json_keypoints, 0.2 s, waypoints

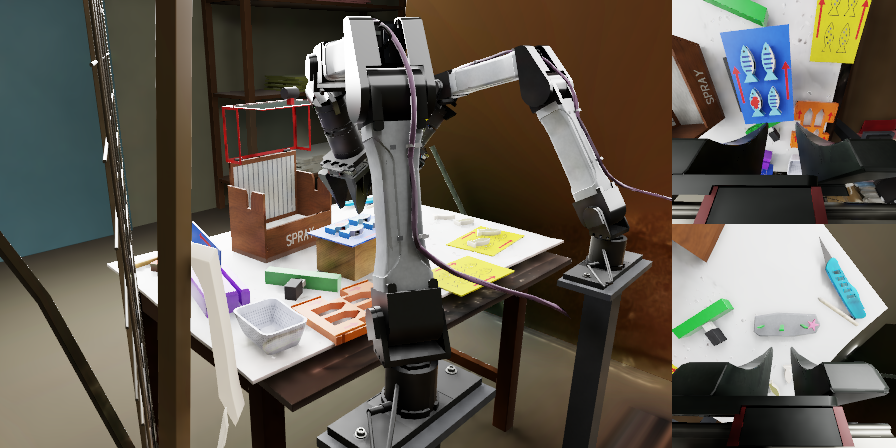R 499 -298 110, 44 37 -82, 65 -76 1, 28. L 317 78 158, 0 -45 -89, -100 3 -1, 43. Camera -345 777 427, 68 -67 -31, -71 -71 -1
{"right": {"points": [445.6, -342.4, 207.6, 483.4, -279.9, 109.5, 514.3, -316.4, 109.8]}, "left": {"points": [317.6, 132.1, 265.6, 285.6, 79.2, 158.1, 348.5, 77.4, 158.6]}}

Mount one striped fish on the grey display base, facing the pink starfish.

{"right": {"points": [445.4, -342.2, 207.8, 483.2, -279.7, 109.6, 514.2, -316.3, 109.9]}, "left": {"points": [355.1, 64.2, 267.6, 334.7, 16.8, 156.3, 386.0, 18.8, 157.9]}}
